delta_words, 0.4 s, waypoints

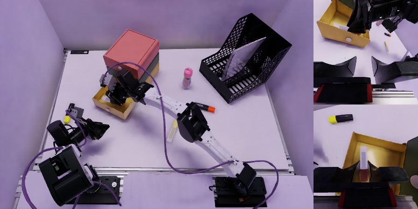R -232 916 568, -80 55 22, 25 -1 97, 25. L -253 889 418, 60 21 77, 74 -50 -44, 50. Camera 972, -1 86 50, 100 1 0

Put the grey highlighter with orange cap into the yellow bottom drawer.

R right 1 down 1 near 1 tipaway 0 close 25 L right 0 tipaway 0 open 1
